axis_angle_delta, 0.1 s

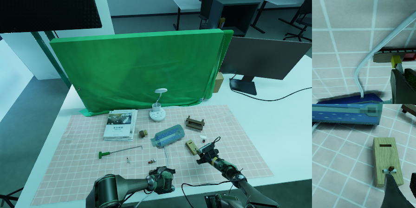R 269 -258 86, 71 26 -66, 38 -93 4, 25. L 189 -3 51, 45 3 -89, -3 100 1, 8. Camera -42 31 916, 66 -4 -75, -8 -100 -2

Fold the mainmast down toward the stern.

right position: 0.0 0.0 0.0; gripper: 2.6
left position: 0.1 0.0 0.3; rotation: -0.64 -0.43 0.64 0.2; gripper: 1.4
